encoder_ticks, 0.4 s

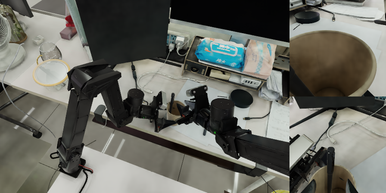R joints 39 87 37 28 -12 2, 314 -4 137, 56 73 -39, 75 -65 -13, 34. L joints -27 117 32 70 41 12, 318 22 43, 35 -91 -21, -93 -37 1, 64. Camera -137 -28 726, 58 23 -78, 36 -93 0
2486,3038,2473,2363,1910,2074,34,1744,3378,2407,2839,2513,2183,64

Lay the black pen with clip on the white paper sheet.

2488,3043,2474,2381,1904,2075,34,1744,3378,2407,2839,2513,2183,62
